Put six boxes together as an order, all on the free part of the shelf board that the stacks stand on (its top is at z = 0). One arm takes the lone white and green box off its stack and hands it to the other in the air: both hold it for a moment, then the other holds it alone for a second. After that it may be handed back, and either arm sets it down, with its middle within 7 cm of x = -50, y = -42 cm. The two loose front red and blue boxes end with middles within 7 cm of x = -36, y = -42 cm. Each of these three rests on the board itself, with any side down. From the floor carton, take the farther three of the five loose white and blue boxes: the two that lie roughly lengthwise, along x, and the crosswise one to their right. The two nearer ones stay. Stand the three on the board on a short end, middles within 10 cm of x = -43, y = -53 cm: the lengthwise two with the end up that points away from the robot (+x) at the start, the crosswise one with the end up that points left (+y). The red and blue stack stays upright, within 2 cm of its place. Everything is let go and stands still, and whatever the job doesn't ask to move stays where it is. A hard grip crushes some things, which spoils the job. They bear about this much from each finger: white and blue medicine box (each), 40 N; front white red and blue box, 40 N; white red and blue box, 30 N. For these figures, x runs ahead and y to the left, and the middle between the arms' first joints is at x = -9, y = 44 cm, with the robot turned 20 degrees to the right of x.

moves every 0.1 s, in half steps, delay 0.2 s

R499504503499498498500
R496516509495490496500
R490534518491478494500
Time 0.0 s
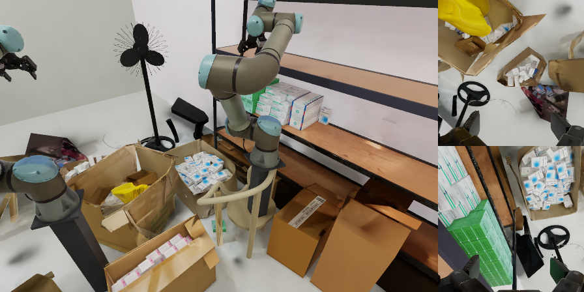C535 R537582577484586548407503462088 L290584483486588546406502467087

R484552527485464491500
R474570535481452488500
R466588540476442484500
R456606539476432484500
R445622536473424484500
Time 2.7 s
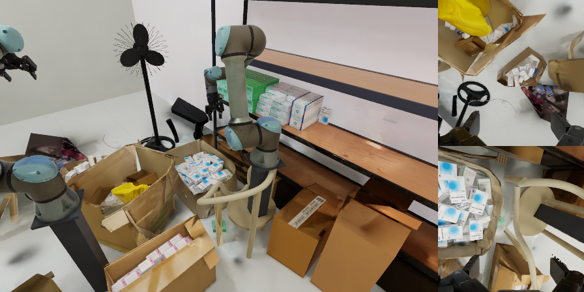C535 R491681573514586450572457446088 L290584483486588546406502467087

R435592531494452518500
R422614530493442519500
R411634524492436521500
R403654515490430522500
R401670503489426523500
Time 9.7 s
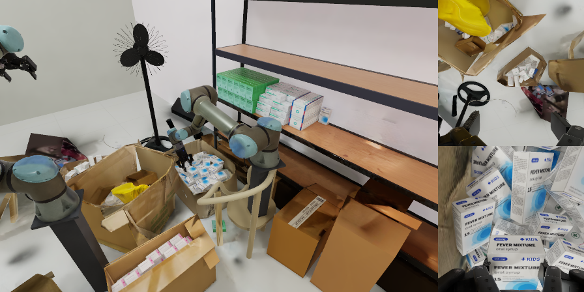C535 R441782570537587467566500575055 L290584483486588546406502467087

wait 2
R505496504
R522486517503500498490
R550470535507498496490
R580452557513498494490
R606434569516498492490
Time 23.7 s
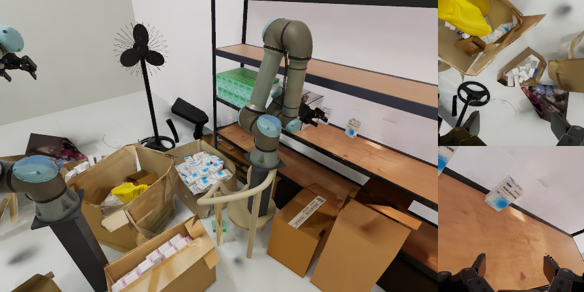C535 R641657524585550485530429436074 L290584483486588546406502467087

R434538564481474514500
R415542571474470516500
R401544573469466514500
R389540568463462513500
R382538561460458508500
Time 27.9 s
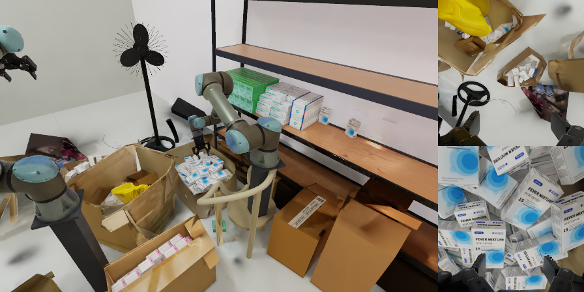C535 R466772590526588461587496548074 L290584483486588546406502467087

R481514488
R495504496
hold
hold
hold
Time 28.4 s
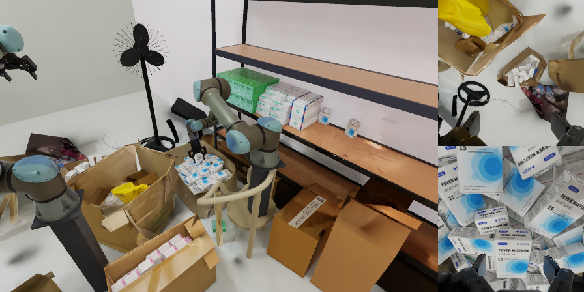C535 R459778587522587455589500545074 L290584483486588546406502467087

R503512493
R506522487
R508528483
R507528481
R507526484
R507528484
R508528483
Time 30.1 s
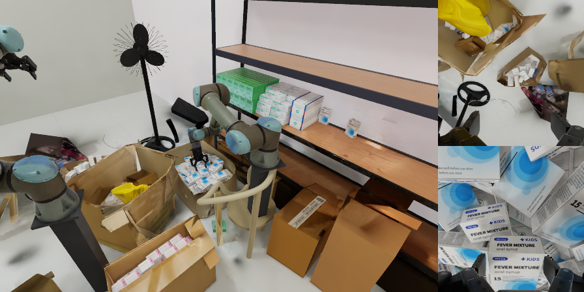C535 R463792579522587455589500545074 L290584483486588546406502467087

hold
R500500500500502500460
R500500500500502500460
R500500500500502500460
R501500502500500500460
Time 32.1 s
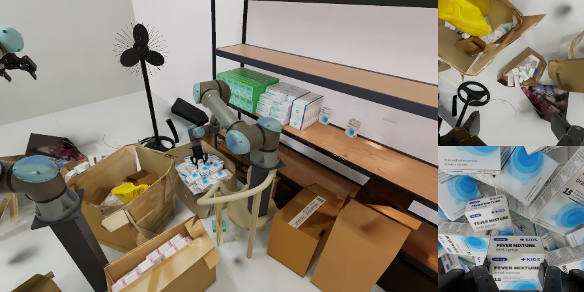C535 R463785579522586455589500545055 L290584483486588546406502467087

R498482501
R498492501
hold
hold
hold
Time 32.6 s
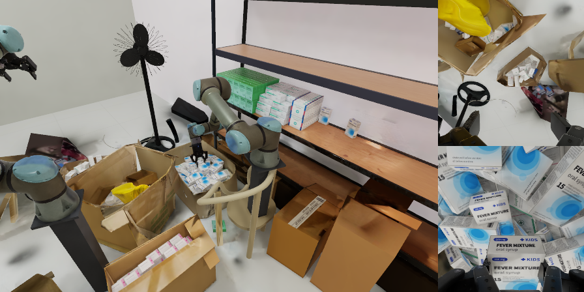C535 R463781579522587455589500545055 L290584483486588546406502467087

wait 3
R507496503
R526484512505498497490
R557466524509494495490
R588446535513492490490
R617426541516488488490
R643408541520488483490
R666390536522486479490
R684376527522486475490
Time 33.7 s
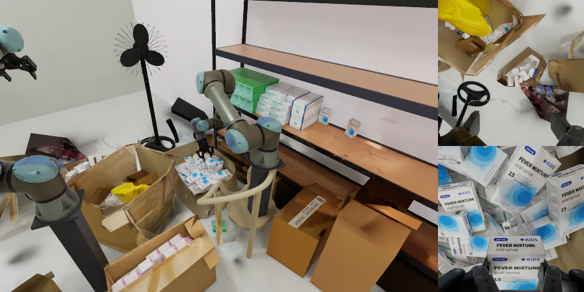C535 R480770585530588464586491549055 L290584483486588546406502467087

R700360512523484472490
R711348494521484469490
R713338472518486465490
R709332451516488462490
R702328427515492460490
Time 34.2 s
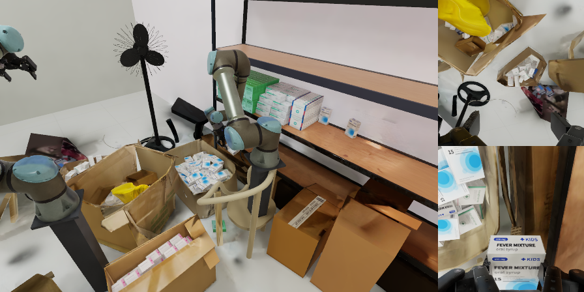C535 R523740587552584483575464555055 L290584483486588546406502467087

R688330409514494458490
R671334392510496459490
R650344381507496458490
R628354376505498462490
R604370379502500466490
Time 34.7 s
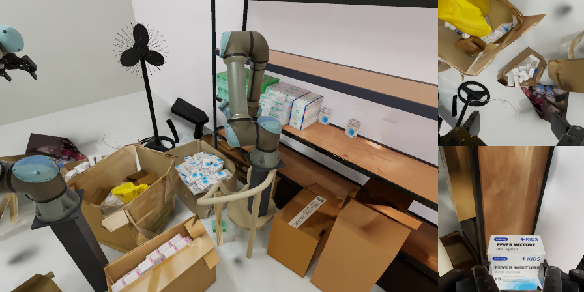C535 R565702569576564495556438555055 L290584483486588546406502467087

R583388387500502469490
R562410403500504474490
R543434424500504481490
R524460455500502488490
R511484479
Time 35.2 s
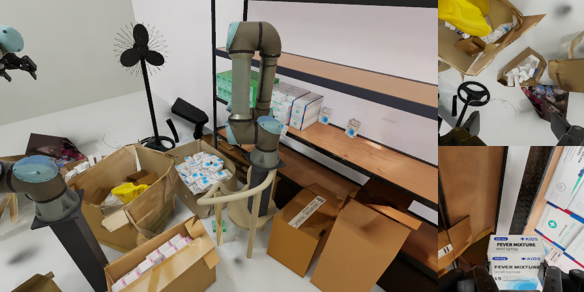C535 R586676543590544495539425554055 L290584483486588546406502467087

R504496495
hold
hold
hold
R504500500503502501490
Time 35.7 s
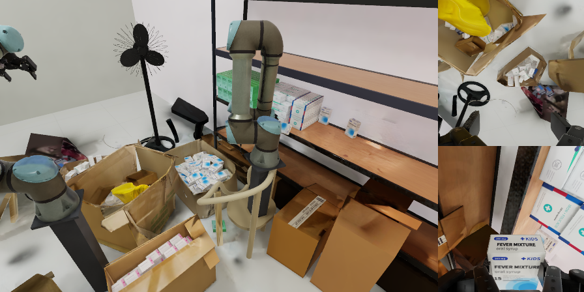C535 R588673539591540495537424553055 L290584483486588546406502467087

R513502499509508504490
R528504499519518507490
R544504499528528511490
R558500499538534512490
R572494498547538511490
R584488495552540508490
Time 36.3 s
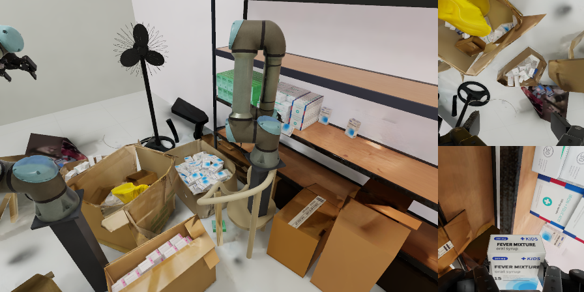C535 R594673539588546490546420539055 L290584483486588546406502467087

R596480492557542505490
R606468486560542498490
R613456477562542490490
R614446465559540485490
R611436455555536478490
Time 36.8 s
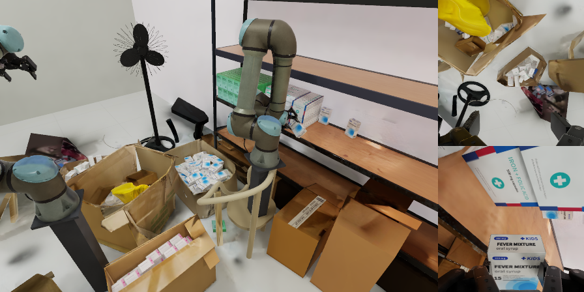C535 R614669538582555484553416486055 L290584483486588546406502467087

R605430445548532475490
R593426440541528472490
R577430438534524472490
R560436444526518474490
R543452455518514480490
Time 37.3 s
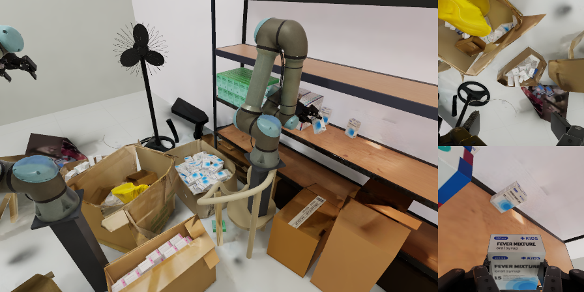C535 R638654527587546482529423443055 L290584483486588546406502467087

R524470471512508488490
R510486486506504494490
R502496496
hold
hold
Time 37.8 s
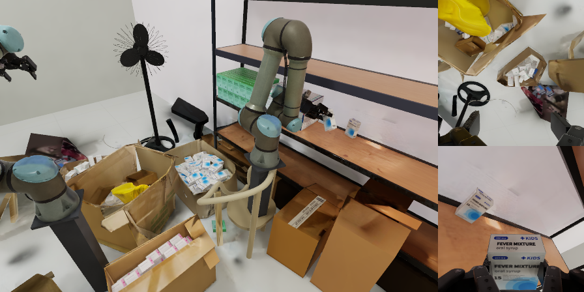C535 R645645519591537480515428432055 L290584483486588546406502467087

hold
R507504507503500501490
R526516526513496502490
R553532552526492505490
R578546574539490506490
R597554588550488509490
R606560595557488512490
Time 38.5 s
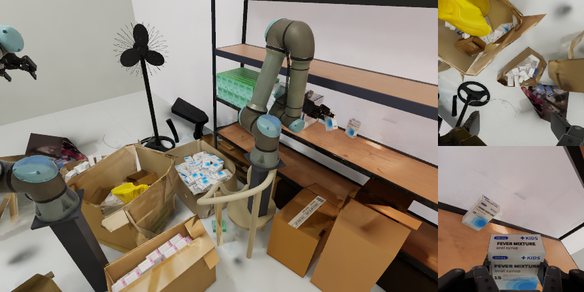C535 R651649525591540487518436426055 L290584483486588546406502467087

R606560592562486516490
R600554586560488517490
R590548574557490516490
R576540561550492516490
R557530542539494514490
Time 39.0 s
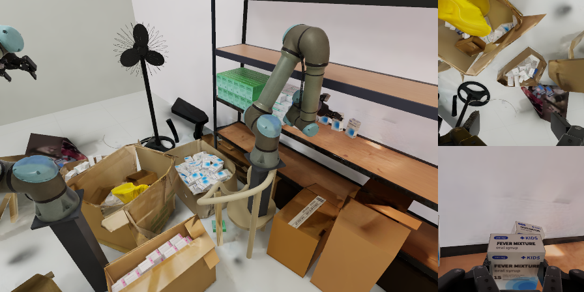C535 R674661545586549515530476408055 L290584483486588546406502467087

R535518526524496509490
R515510509509498504490
R504504502
hold
hold
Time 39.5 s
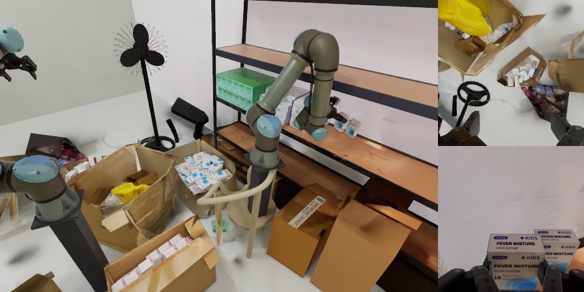C535 R683666553581550530535500406055 L290584483486588546406502467087

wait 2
R500504500
R500506500
R500510500
R500508500
R500508500
R500506500
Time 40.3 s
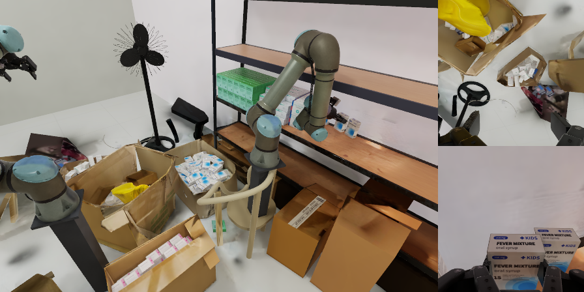C535 R684667553581550530535500406055 L290584483486588546406502467087

R500508500
R500508500
R500508500
R500506500
R500506500
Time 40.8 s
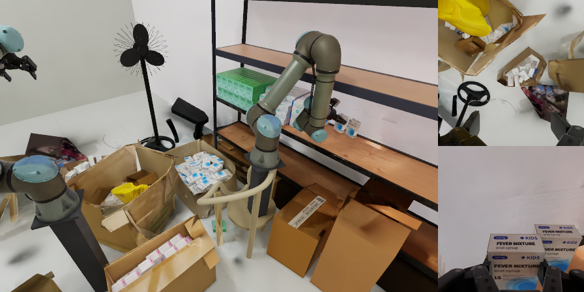C535 R684668553581550530535500406055 L290584483486588546406502467087

R500506500
R500508500
R500506500
R500506500
hold
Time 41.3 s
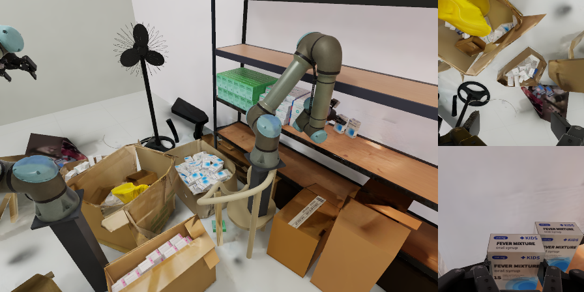C535 R684669553581550530535500406055 L290584483486588546406502467087

hold
hold
hold
R500502500500500500519
R500502500500500500519
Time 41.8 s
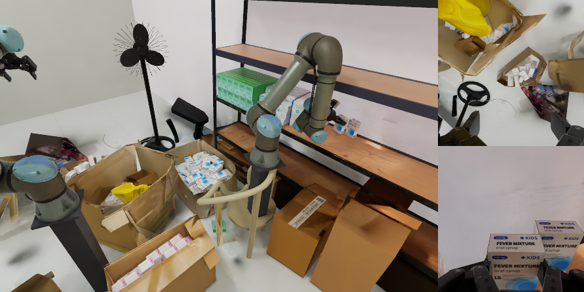C535 R684670553581550530535500406055 L290584483486588546406502467087

R500500500500500500519
R500500500500500500515
hold
hold
hold
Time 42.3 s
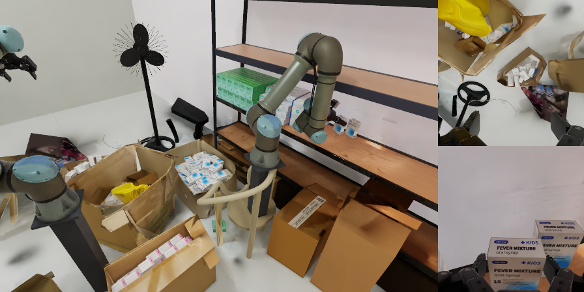C535 R684670553581550530535500406074 L290584483486588546406502467087

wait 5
R491494496
R481486493
R473480491
R473480491
R473482491
R475480490
R475478490
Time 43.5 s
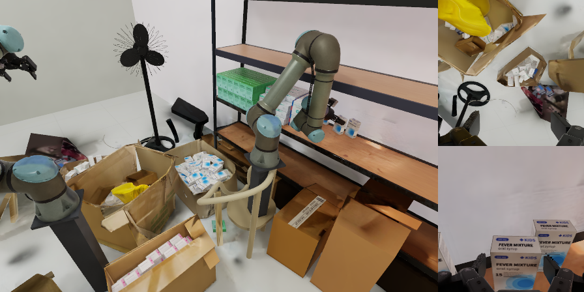C535 R679667551581550530535500406074 L290584483486588546406502467087

R476482491
R484490493
R493496497
hold
hold
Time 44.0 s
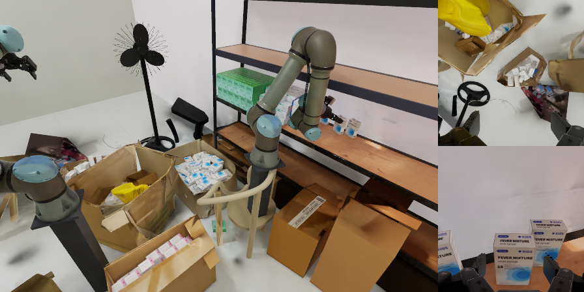C535 R674664549581550530535500406074 L290584483486588546406502467087

hold
R496500498497500499500
R485500491487500498500
R466500479475502497500
R447500467460502496500
R432498455449504497500
R423494444441502496500
R417488434437502497500
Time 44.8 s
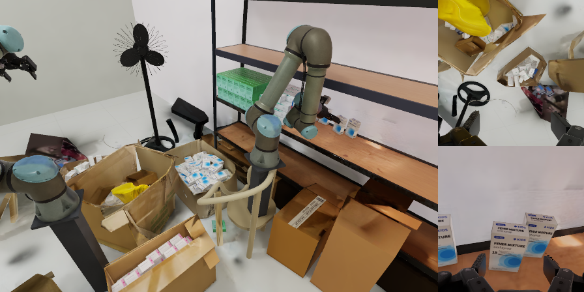C535 R668664545582553520533483407074 L290584483486588546406502467087

R415484428437500497500
R418478428440500497500
R427478435447500498500
R442478449457500499500
R463486467474500500500
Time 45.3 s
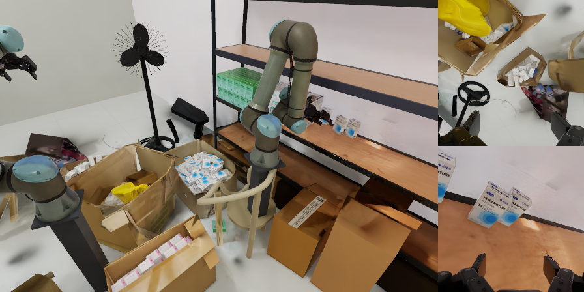C535 R650660530584554493531441426074 L290584483486588546406502467087

R484494486488500500500
R495500496
hold
hold
hold
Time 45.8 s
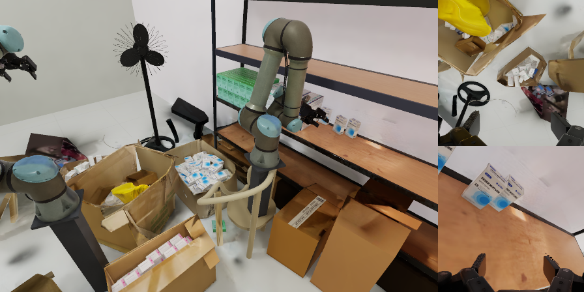C535 R644658524584552484531430436074 L290584483486588546406502467087

R496504505498498501500
R486510516493494504500
R468520532489488509500
R448530549481482512500
R428536559475474513500
R412540564468468513500
R400540562463464513500
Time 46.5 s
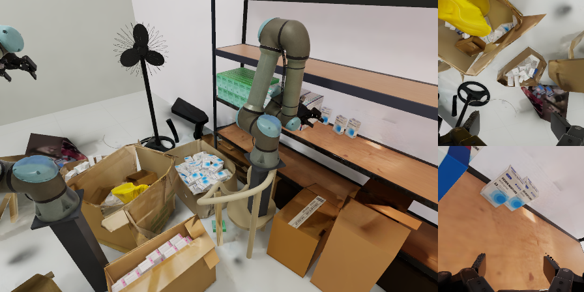C535 R637662530583555487540427444074 L290584483486588546406502467087

R389538559460460511500
R382532552455456507500
R379526544453452501500
R378518535452452494500
R383512528452450490500
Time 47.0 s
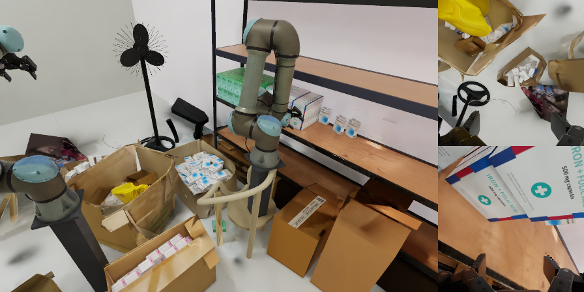C535 R613670543581559494557420484074 L290584483486588546406502467087

R389504522454450486500
R399498515459452483500
R409496512464456480500
R423492508471460480500
R436492507477466481500
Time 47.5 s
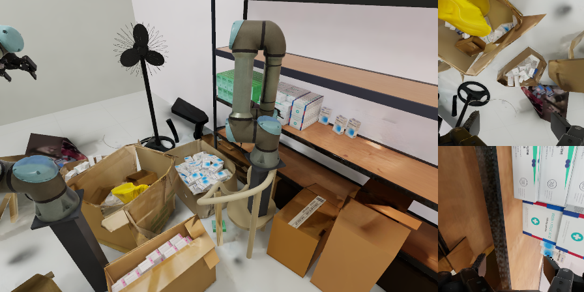C535 R588672548586551506546418534074 L290584483486588546406502467087

R453492503483474487500
R471496502489484490500
R487498501495492496500
hold
hold
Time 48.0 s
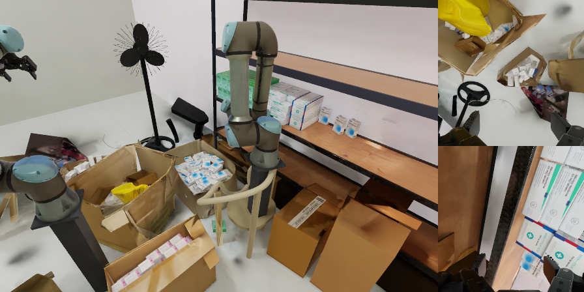C535 R576670550589542518527420554074 L290584483486588546406502467087

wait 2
R494504506498498501500
R483518522492492503500
R464540548483484506500
R441566572472474508500
R418588591464464510500
R395612600457456510500
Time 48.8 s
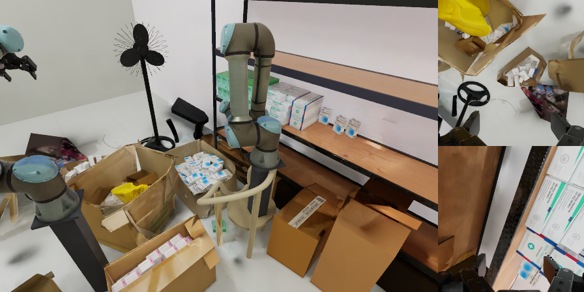C535 R572675555587545521525425561074 L290584483486588546406502467087

R374634604452448511500
R353654598450440510500
R339672585449434508500
R327686567449430508500
R322696547449428505500
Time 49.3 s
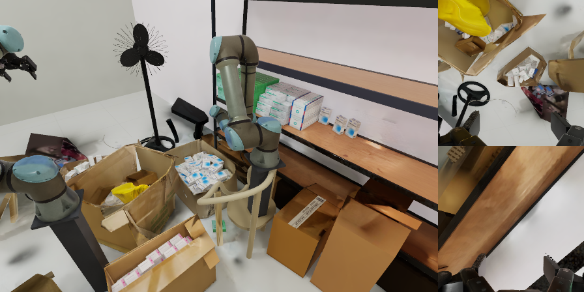C535 R546703577571562533500452588074 L290584483486588546406502467087

R324698524453426503500
R332696503456426501500
R346690482461430501500
R363676469466436502500
R384654461472442501500
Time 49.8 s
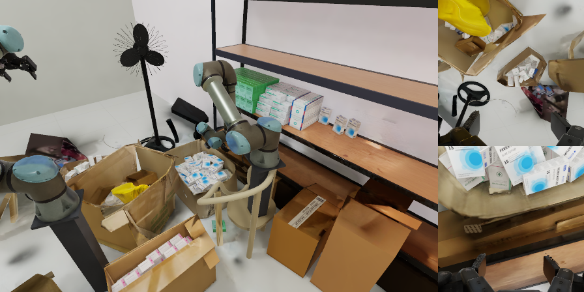C535 R507746584547578541450485585074 L290584483486588546406502467087

R408626458477450500500
R435596463483462499500
R461560475490478499500
R484528489496490500500
R496508498
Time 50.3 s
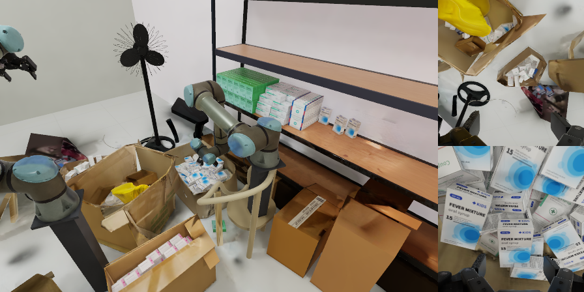C535 R484776577530586541421499561074 L290584483486588546406502467087

hold
hold
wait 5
R503510505
R508520509500502500500
R510528513
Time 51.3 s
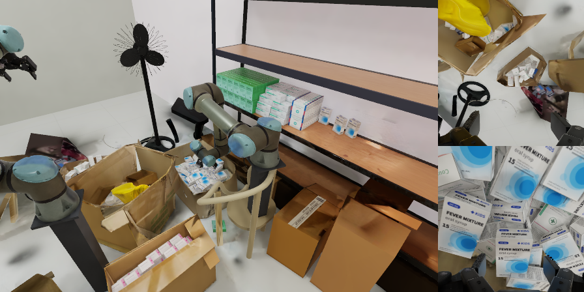C535 R483778576529587540419500558074 L290584483486588546406502467087

R510528513
R507526512
R507528512500502500500
R507528512
R508530514
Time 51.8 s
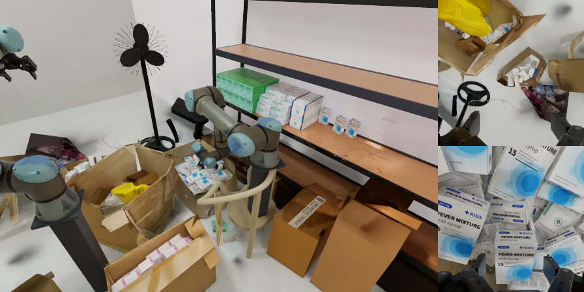C535 R485784578530587540419500559074 L290584483486588546406502467087

R510528513
R508526514500502500500
R506520510
R504516507
R502510503
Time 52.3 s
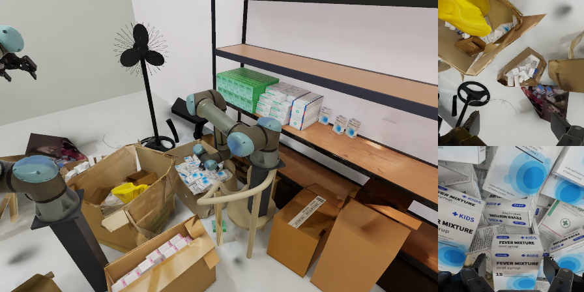C535 R487790581530587540420500560074 L290584483486588546406502467087

R502508503
R500504504
R502504503
hold
hold
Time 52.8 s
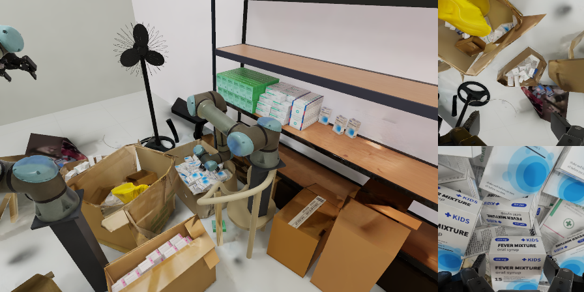C535 R488792582530587539420500561074 L290584483486588546406502467087

R498500501500500500460
R498500501500500500460
R499500498500500500460
R499500498500500500460
R499500498500500500460
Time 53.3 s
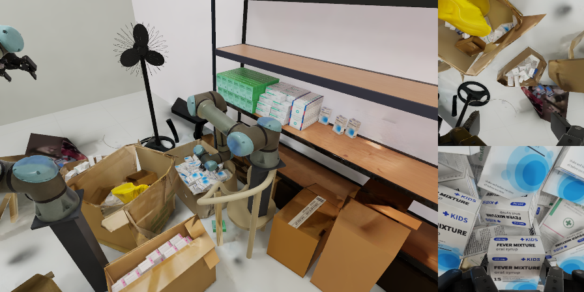C535 R488792583530587540421500561057 L290584483486588546406502467087

R500500500500500500460
R500500500500500500460
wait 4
R497490495
R492480491
R490470487
R488468488
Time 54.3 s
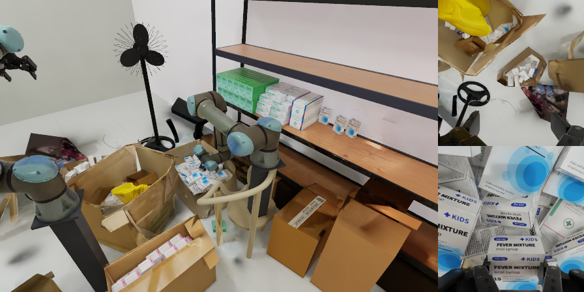C535 R488791582531587539421500561055 L290584483486588546406502467087

R490468487
R490476492
R490476492
R489474490
R490468487
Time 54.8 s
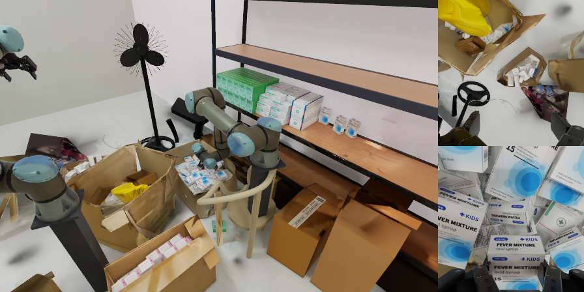C535 R486785579531587539421500561055 L290584483486588546406502467087

R490468487
R488470488
R490476492
R495486496
R500494500
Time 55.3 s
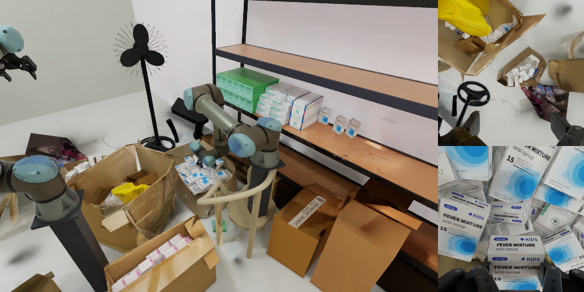C535 R483779576531587539421500561055 L290584483486588546406502467087

hold
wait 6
R504486500502502499490
R521448499508510497490
R545394496514518496490
R571340489522528494490
